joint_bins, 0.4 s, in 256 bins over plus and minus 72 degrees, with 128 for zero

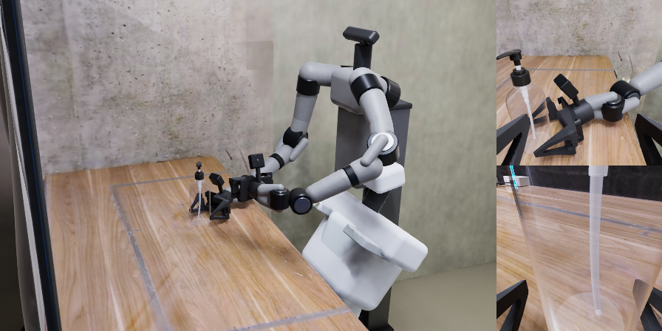R joints -4 10 -28 -75 10 -13 -7, 575 6 36, 84 53 -11, 53 -85 0, 89. L joints -24 53 -38 -84 56 -26 -73, 466 128 190, 6 -100 -1, -100 -6 -1, 89. Camera 1008 1634 820, -32 -88 -34, -94 35 0

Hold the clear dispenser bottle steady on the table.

128 128 128 129 128 128 128 253 128 128 128 128 128 128 128 253
